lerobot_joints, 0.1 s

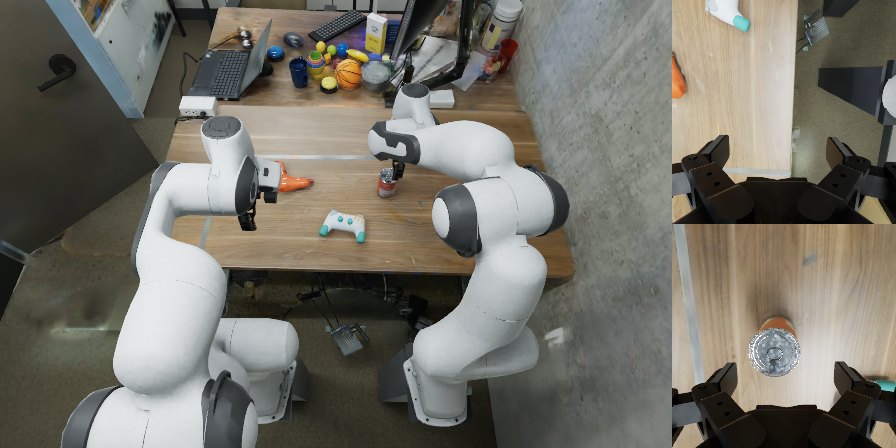R joints 5 20 5 -113 -1 133 54, 602 -142 171, 1 2 -100, -100 -3 -1, 85. L joints 1 -42 0 -153 1 113 46, 334 258 332, 3 2 -100, -100 1 -3, 85. Camera -125 44 1156, 46 0 -89, 1 -100 1
{"right_j1.pos": 4.9, "right_j2.pos": 19.7, "right_j3.pos": 5.0, "right_j4.pos": -113.3, "right_j5.pos": -1.2, "right_j6.pos": 133.3, "right_j7.pos": 54.2, "right_grip.pos": 100, "left_j1.pos": 0.6, "left_j2.pos": -41.7, "left_j3.pos": -0.2, "left_j4.pos": -152.7, "left_j5.pos": 1.1, "left_j6.pos": 112.6, "left_j7.pos": 45.7, "left_grip.pos": 100}

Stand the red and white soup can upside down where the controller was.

{"right_j1.pos": 5.7, "right_j2.pos": 22.4, "right_j3.pos": 4.6, "right_j4.pos": -110.6, "right_j5.pos": -2.4, "right_j6.pos": 132.5, "right_j7.pos": 55.8, "right_grip.pos": 100, "left_j1.pos": 0.6, "left_j2.pos": -41.7, "left_j3.pos": -0.2, "left_j4.pos": -152.7, "left_j5.pos": 1.1, "left_j6.pos": 112.6, "left_j7.pos": 45.7, "left_grip.pos": 100}
